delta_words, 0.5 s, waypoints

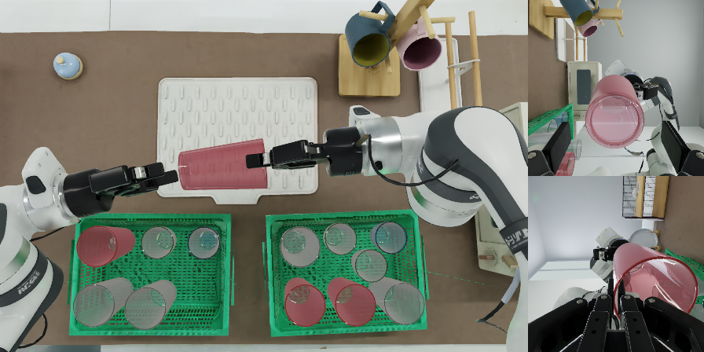R -7 543 82, -99 7 -10, 7 100 0, 7. L -145 578 69, 97 0 25, 0 -100 0, 88. Camera 879, 2 99 11, 100 -2 0

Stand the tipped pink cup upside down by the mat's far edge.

R right 3 up 3 near 2 cw 1 close 6 L right 45 up 2 away 7 tipaway 0
